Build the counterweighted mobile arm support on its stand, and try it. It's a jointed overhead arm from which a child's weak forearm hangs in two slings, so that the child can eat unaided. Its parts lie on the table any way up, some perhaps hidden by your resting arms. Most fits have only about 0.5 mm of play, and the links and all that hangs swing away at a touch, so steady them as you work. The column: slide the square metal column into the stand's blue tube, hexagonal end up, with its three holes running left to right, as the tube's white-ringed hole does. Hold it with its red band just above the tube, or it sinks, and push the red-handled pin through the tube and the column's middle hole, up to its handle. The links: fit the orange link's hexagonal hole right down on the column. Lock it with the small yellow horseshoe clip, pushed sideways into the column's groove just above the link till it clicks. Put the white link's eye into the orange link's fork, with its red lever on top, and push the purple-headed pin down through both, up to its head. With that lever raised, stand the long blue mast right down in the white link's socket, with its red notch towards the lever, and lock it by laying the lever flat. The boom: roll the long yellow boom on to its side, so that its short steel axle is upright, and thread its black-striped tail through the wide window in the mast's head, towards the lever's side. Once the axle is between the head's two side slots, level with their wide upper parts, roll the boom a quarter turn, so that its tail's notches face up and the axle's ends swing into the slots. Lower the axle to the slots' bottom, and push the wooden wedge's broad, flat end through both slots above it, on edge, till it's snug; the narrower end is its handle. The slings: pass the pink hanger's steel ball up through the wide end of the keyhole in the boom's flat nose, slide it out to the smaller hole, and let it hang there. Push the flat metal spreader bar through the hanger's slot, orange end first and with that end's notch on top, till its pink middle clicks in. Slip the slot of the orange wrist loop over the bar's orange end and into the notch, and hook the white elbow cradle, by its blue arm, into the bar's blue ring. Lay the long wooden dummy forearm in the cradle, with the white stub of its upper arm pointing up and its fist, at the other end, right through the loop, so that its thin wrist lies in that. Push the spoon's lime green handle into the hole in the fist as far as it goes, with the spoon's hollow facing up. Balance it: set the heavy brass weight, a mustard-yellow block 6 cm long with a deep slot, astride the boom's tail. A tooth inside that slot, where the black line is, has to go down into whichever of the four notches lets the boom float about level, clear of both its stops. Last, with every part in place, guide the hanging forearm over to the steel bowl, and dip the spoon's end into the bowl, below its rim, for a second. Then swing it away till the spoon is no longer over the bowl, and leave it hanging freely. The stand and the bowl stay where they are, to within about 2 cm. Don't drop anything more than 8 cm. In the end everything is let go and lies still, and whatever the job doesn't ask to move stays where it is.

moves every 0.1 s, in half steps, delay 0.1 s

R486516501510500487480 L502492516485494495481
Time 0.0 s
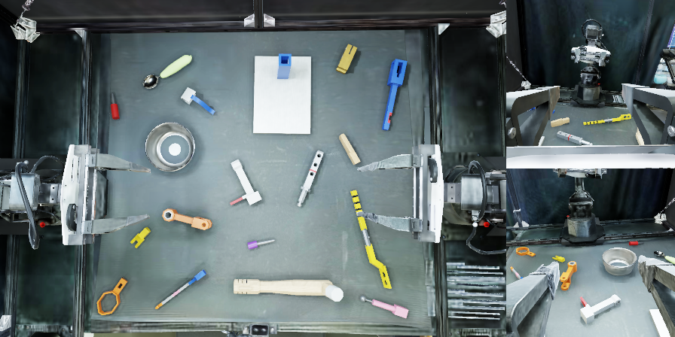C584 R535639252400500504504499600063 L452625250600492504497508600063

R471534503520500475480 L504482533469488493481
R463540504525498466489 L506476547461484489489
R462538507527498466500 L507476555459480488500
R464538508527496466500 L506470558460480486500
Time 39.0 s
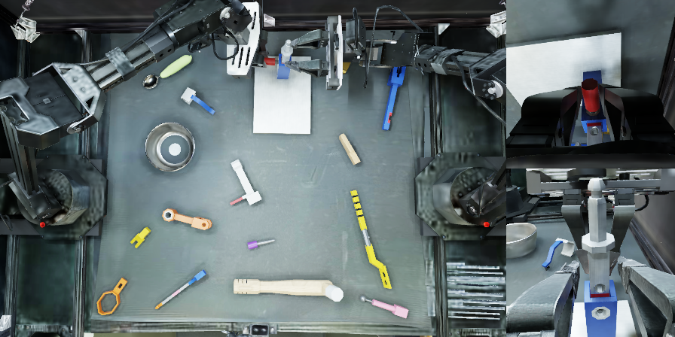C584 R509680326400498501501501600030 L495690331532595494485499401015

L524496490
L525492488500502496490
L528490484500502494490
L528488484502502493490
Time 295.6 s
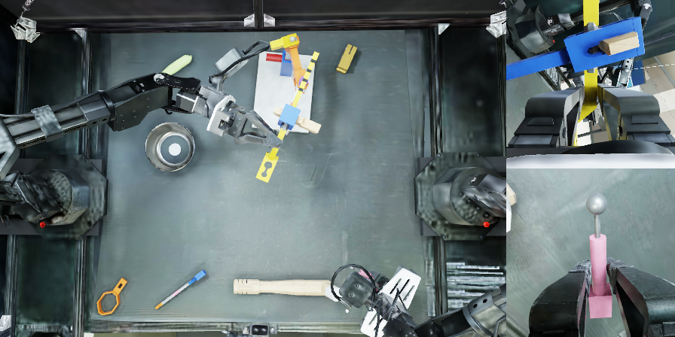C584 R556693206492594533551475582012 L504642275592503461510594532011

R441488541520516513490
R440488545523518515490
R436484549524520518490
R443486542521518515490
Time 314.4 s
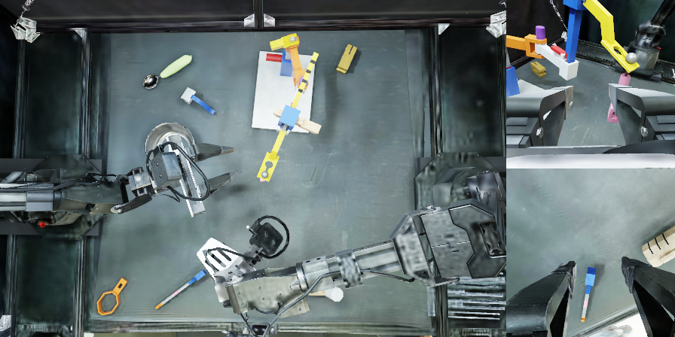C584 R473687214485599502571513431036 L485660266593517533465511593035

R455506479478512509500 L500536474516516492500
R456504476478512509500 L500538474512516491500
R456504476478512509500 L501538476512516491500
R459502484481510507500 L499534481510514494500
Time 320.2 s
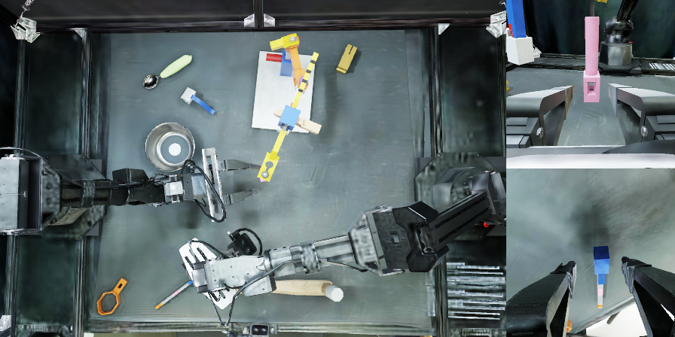C584 R457702205475595480559498420036 L497676259599501516484501599035

R504516494 L518494502
R506514493 L516492502
R504510494 L513492501
R506512493 L511492500
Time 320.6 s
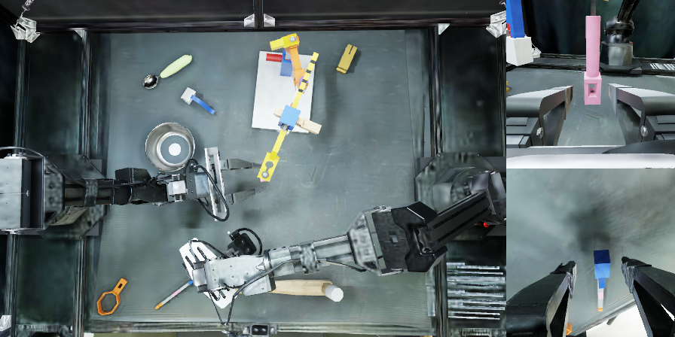C584 R457703205475595480559498420036 L498676259599501516484501599035

R505512496 L511492500
R505512496 L511492500
R507512495 L511492500
R506512493 L511492500
R506512493 L508494499
R505510496 L508492499
R505510496 L506494500
R505510496 L508494499
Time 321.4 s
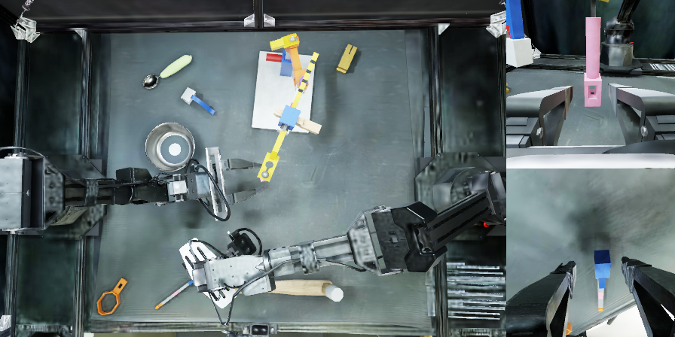C584 R457703205475595480559498420036 L498676259599501516484501599035

R504508494 L506494500
R503506497 L506494500
R503502497 L506494500
R502500495 L506496500
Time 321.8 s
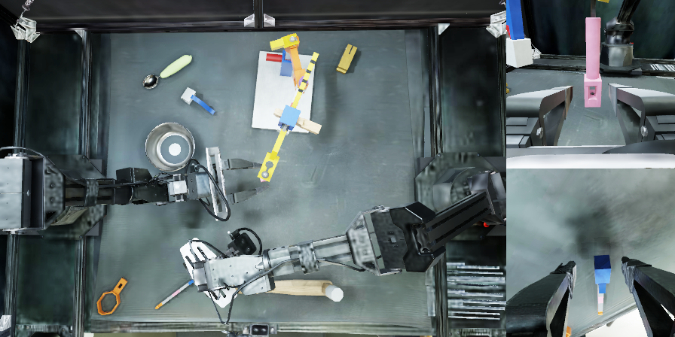C584 R457704205476595480560498420036 L498676259599501516484501599035

R503502497 L506494500
R503500497 L506496500
R503502497 L506496500
R503502497 L506494500
R503500497 L506494500
L506494500
R503500497 L504496499
R503502497
R503502497
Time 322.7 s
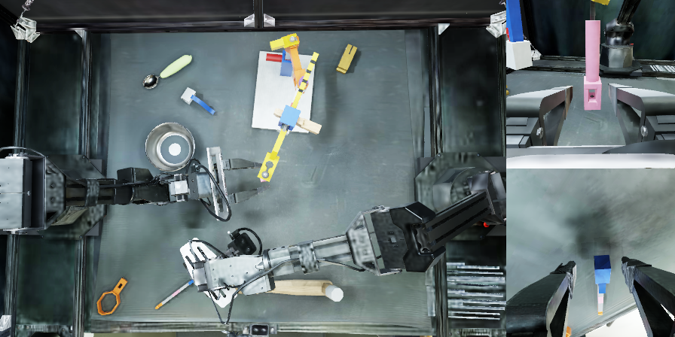C584 R457704205476595480560498420036 L499675259599500516484501599035

R503500497
R503502497502498499464 L501498497502498499464
R503502497502498499464 L501498497502498499464
R500500496500498500478 L501498497500500500478
R500500496500500500489 L500498496500502500485
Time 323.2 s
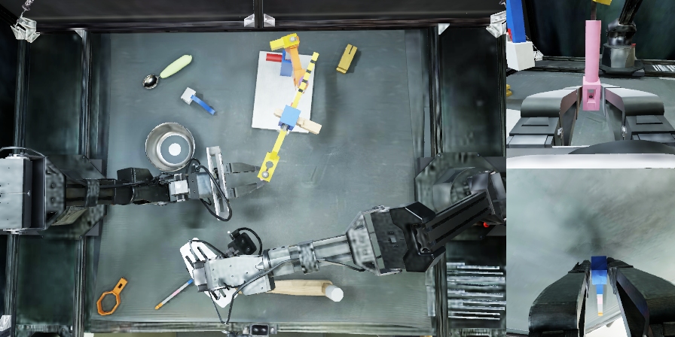C584 R457704205476595480560498420012 L499675260598500517483500598015

R500500496500500500489 L502498495500502500485
R500500496500500500489 L502498495499502498485
R500500496
R500500496 L500498496
R500500496
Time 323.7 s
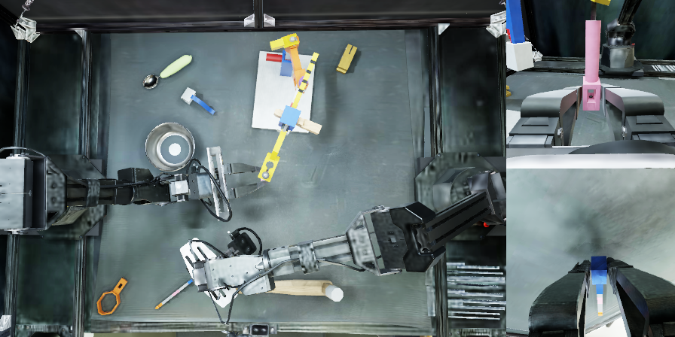C584 R457704205476595480560498420012 L499675260599500517483499599015

R500500496
R500500496
R500500496
R500500496
R502500495
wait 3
R501502497
R501500497
R500482496
R501466497
R504448499
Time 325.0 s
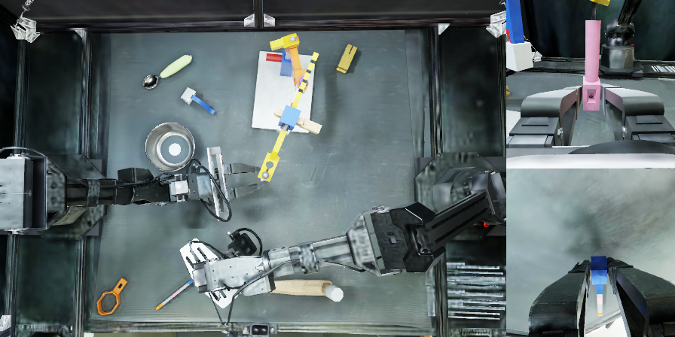C584 R457704205477595480560498420012 L499675259599499517483500599015

R503436503
R523422508499500503490
R541410512499498503490
R560420515500498500490
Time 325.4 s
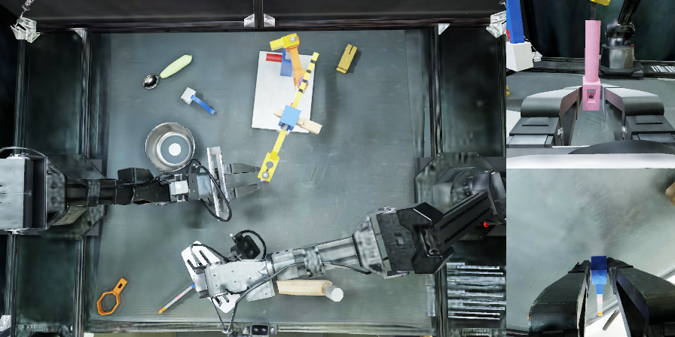C584 R461697205479596481561497421012 L499675259599499517483500599015

R571434515501498497490
R571446517
R575452520499498498490
R576454524
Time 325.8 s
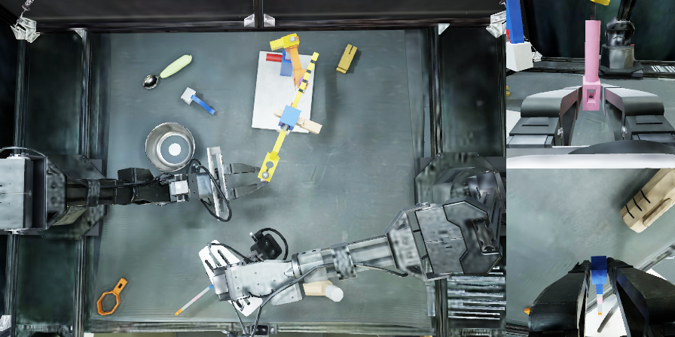C584 R473689207483597481561496421012 L499675259599499517483500599015

R575456526500498500490
R552466522
R553472526
R564474531499500498490
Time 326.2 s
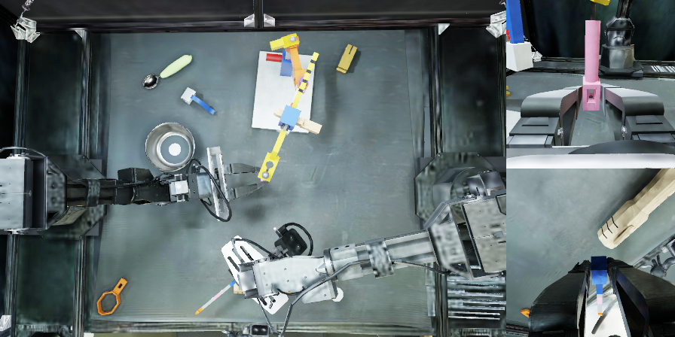C584 R484684209484597481562495422012 L499675259599499517483500599015

R574470535
R553476531
R555480536500504500490
R563482544
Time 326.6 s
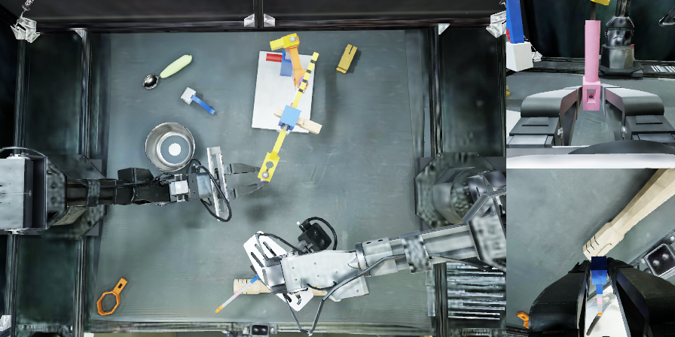C584 R495680212485597481563494423012 L499675259599499517483500599015

R571480549501506502490
R550486540501506502490
R551490542499508503490
R560492549498508501490
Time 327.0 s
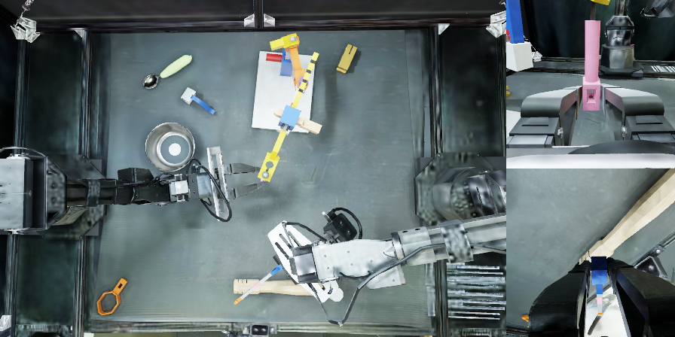C584 R505676217484597481562495422012 L499675259599499517483500599015

R570490556499510503490
R553496546500508500490
R551500547501510502490
R557500553499512503490
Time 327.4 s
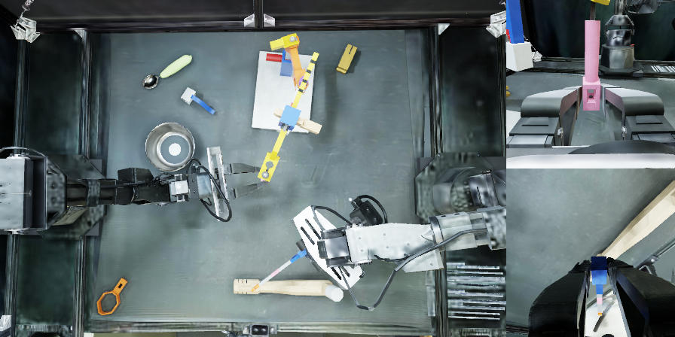C584 R515674224482597481559496420012 L499675259599499517483500599015

R565498560500514504490
R548502550499510503490
R545506553500514504490
R552510561500518504490
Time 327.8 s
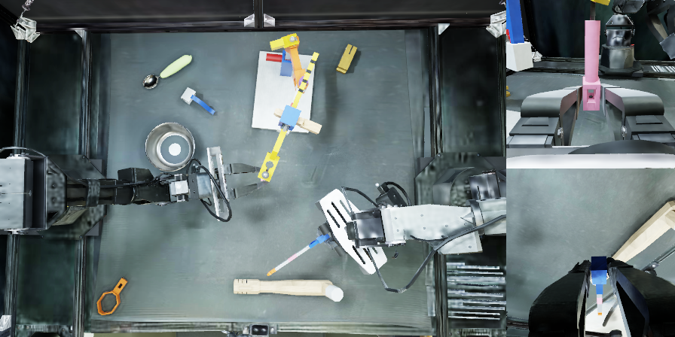C584 R525672232477596482555497416012 L499675259599499517483500599015

R557508572500522506490
R541510555501516502490
R537514556501520502490
R539516566501524504490
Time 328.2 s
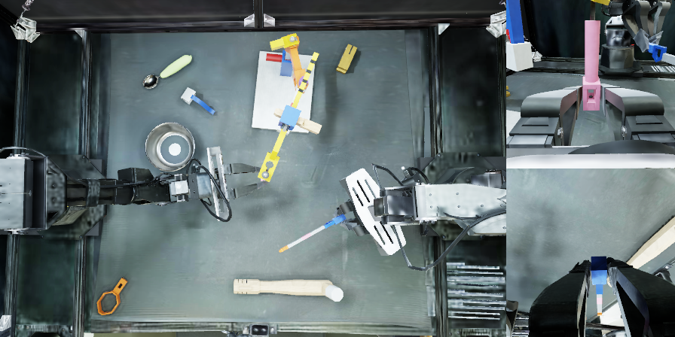C584 R532671241471594484546499411012 L499675259599499517483500599015

R541516581500530506490
R531518584501532504490
R523520579501530502490
R516520569500528500490
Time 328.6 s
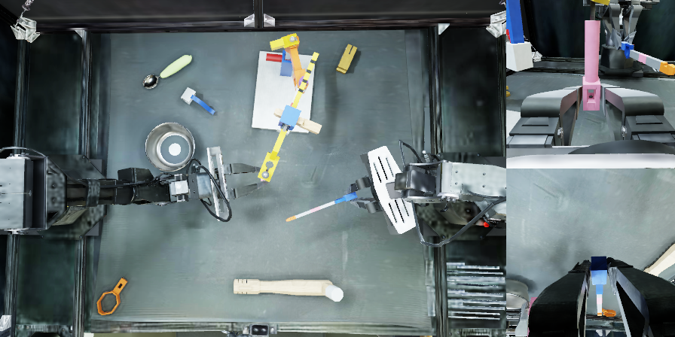C584 R538671253464593490532502405012 L499675259599499517483500599015

R513520555499522498490
R507520545499518498490
R502520538500514496490
R498518533500512496490
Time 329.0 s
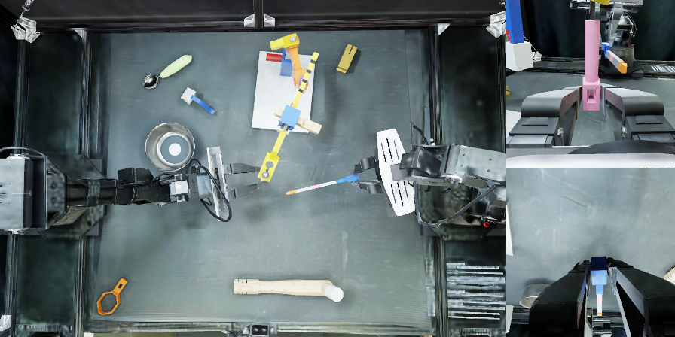C584 R539672262462592495520503402012 L499675259599499517483500599015

R498518529498510494490
R498516529499510496490
R496512527499510496490
R496510523499508498490
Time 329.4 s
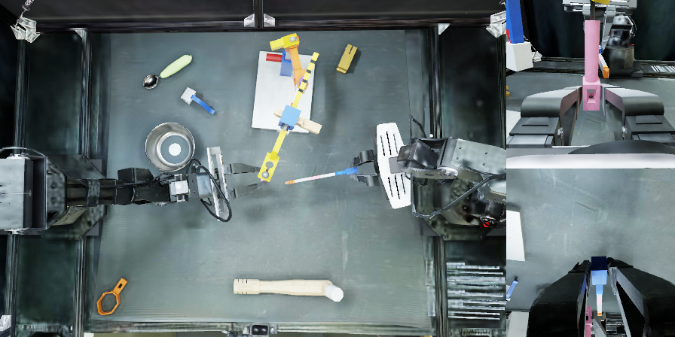C584 R539673265462593496516503401012 L499675259599499517483500599015

R490508519499506498490
R487510516499506498490
R490510513499506498490
R494508511
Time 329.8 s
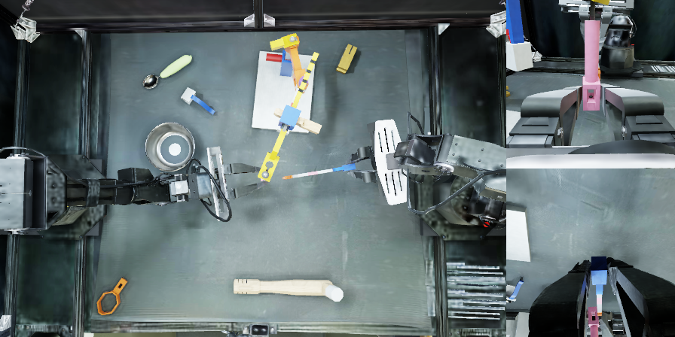C584 R538674267462593497514503401012 L499675259599499517483500599015

R497508510
R497508510
R497508510
R497508510
R497508510
R497508510
R497508510
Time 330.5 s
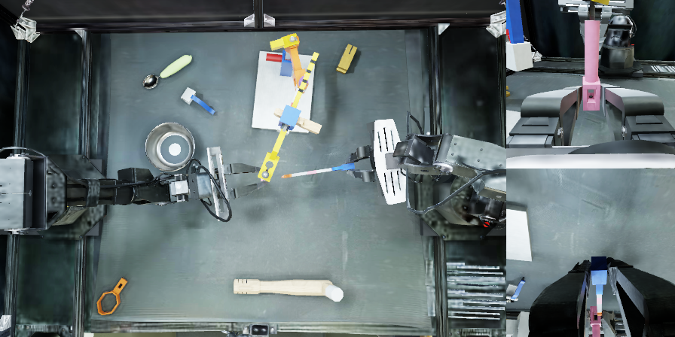C584 R537674267462593497513503401012 L499675259599499517483500599015

R498506507
R498504507
R498504507
R498504507
R498506507
R498506507
R500504506
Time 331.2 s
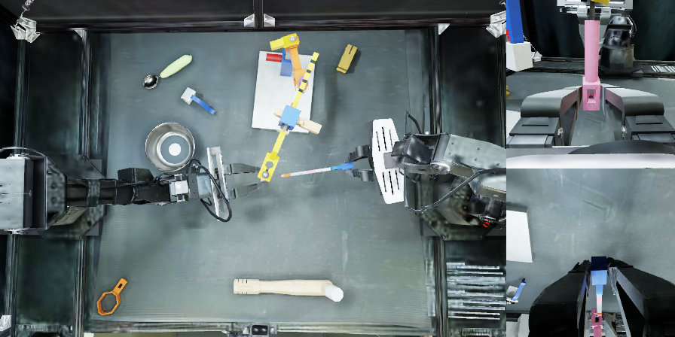C584 R537674268463593497513502401012 L499675259599499517483500599015

R500502506
R500502504
R500502504
R500502504
R501504504
R501504504
R500502504
R500502504
R501502504
R501502504
R501502504
R501502504
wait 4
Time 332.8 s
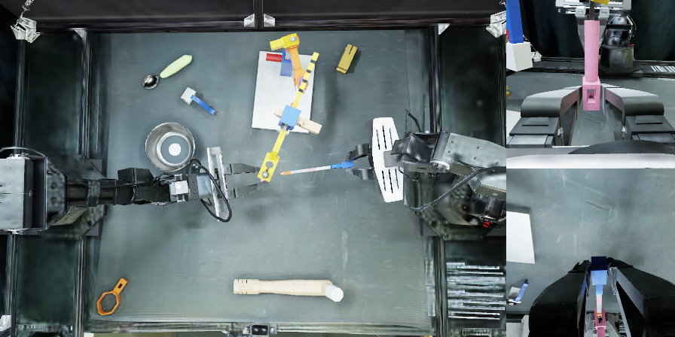C584 R537674268463593498512502401012 L499675259599499517483500599015

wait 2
R492500497501494497490
R485500495500490496490
R487498494500490496490
R487498494501492497490
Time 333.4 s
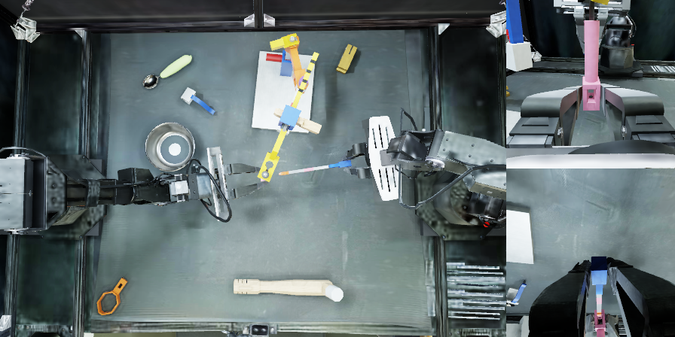C584 R536675269464593497514502401012 L499675259599499517483500599015

R484496493499494498490
R484496493
R491496493
R494498491
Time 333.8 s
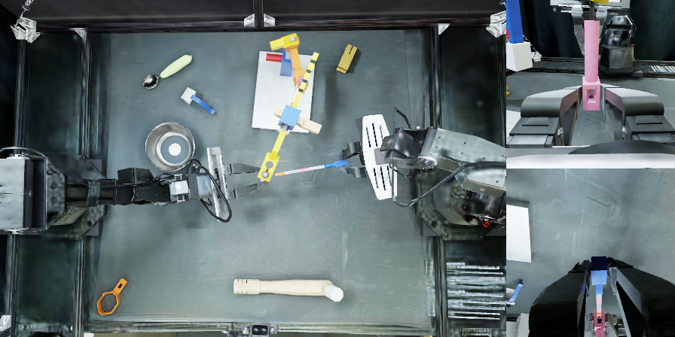C584 R534674269466594496516502401012 L499675259599499517483500599015

R491496495501498502490
R488494496501502504490
R490496497
R494496496
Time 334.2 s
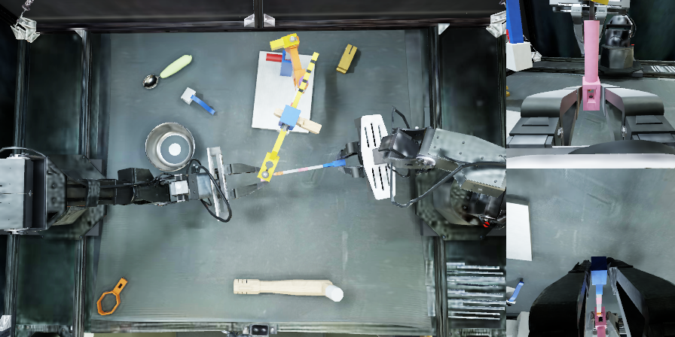C584 R533674269465594497515502401012 L499675259599499517483500599015

R498498494
R498498494
R498498494
R498498494
R498498494
R498498494
R498498494
R498498494
R499498496
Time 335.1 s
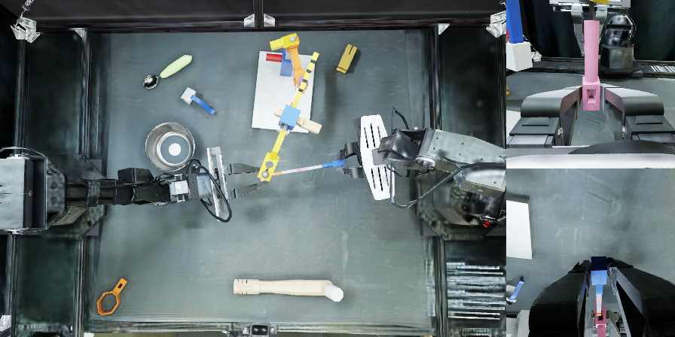C584 R533674269465594497515502401012 L499675259599499517483500599015

hold
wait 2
R499496498
R497494497
R497494499
